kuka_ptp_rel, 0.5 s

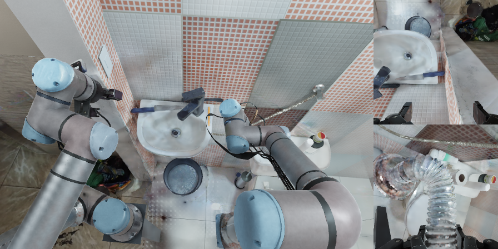R joints 94 -92 130 -126 -120 -190, 381 -257 125, 0 -49 -87, 27 -84 47, 45. L joints 71 -126 113 -103 -82 -16, 372 343 421, 46 -1 -89, 0 100 -1, 88. Camera -85 19 1069, 49 3 -87, 8 -100 0

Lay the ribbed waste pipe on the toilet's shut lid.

R: PTP_REL {A1 -21.80, A2 11.39, A3 3.76, A4 -9.36, A5 6.12, A6 -8.14}
R: GRIP(5.5)
